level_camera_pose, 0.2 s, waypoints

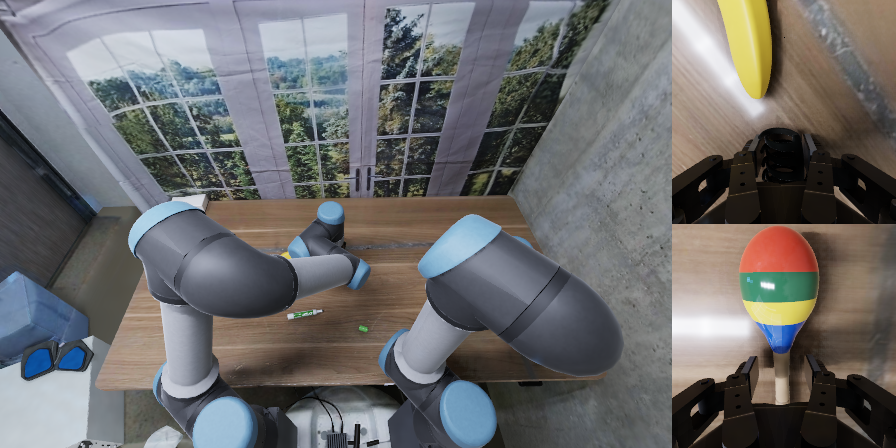R 449 926 435, -1 100 0, 100 1 7, 42. L -19 933 565, 0 100 -1, 58 1 82, 35. Camera 956, -1 78 63, 100 1 0
R612732359499600500600501507042 L495733391500600499558501582035

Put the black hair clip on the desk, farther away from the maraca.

R609723360500600500600500506042 L495733391500600500558500581000
